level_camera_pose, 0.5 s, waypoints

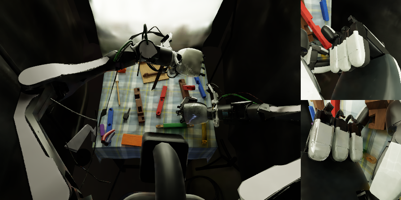R 173 743 398, -5 96 26, 99 1 13, 25, tips 45 97 67, 46 46 73, 24 75 6, 38 73 -9, 50 73 -26. L 128 601 472, 4 100 -4, 100 -4 -1, 25, tips 38 -97 71, 39 -46 74, 23 -73 11, 38 -73 -4, 48 -73 -18. Camera 755, 1 86 50, 100 -1 0
R543686349495596526599501513025t500500500i500500500m500500500r500500500l500500500 L532650368504600496600496499025t500500500i500500500m500500500r500500500l500500500

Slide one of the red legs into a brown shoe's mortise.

R543686349495596526599501513000t500501500i500499500 L519652356506598518599496490032t500501500i500499500
